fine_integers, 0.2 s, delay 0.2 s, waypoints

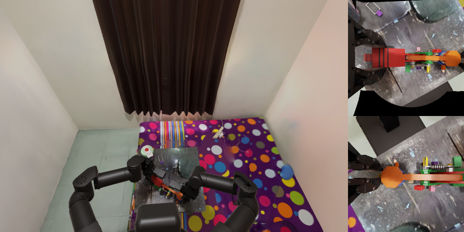R 310 -151 58, 4 6 -100, 88 -47 1, 16. L 424 65 103, -5 -16 -99, -89 46 -3, 48. Camera -40 -46 1335, 65 -2 -76, 0 -100 2
31049,-15123,5769,-26645,-15986,-1016,1570,42443,6503,10261,15647,-25678,1647,4789

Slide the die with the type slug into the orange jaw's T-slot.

31127,-15054,5824,-26646,-15988,-1064,2876,42421,6471,10232,15641,-25665,1634,6018
